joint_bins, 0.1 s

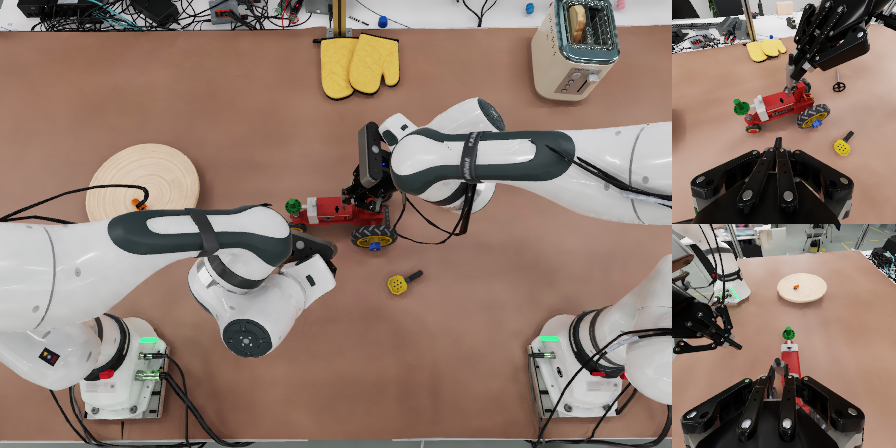R joints 59 1 -1 -136 68 158 -93, 294 -5 221, -2 63 -77, 100 2 -1, 20. L joints -31 -8 -47 -150 68 150 -118, 181 67 178, 60 -23 -77, -34 -94 2, 0. Camera -84 15 1045, 36 1 -93, -1 -100 -1

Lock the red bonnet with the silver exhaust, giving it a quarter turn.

128 128 128 128 127 128 128 0 127 128 129 128 128 128 128 0
